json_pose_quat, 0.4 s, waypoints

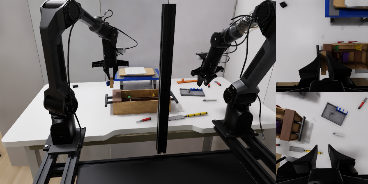R 231 -270 130, 32 9 -94, 27 -96 0, 31. L 310 148 150, 28 0 -96, 0 -100 0, 15. Camera -617 126 475, 91 -10 -40, -11 -99 0
{"right": {"position": [0.231, -0.270, 0.130], "rotation": [0.023, -0.977, -0.133, -0.168], "gripper": 0.031}, "left": {"position": [0.310, 0.148, 0.150], "rotation": [0.001, 0.990, 0.001, 0.139], "gripper": 0.015}}

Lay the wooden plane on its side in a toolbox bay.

{"right": {"gripper": 0.032}, "left": {"position": [0.303, 0.079, 0.160], "rotation": [-0.003, 0.991, 0.001, 0.132], "gripper": 0.000}}
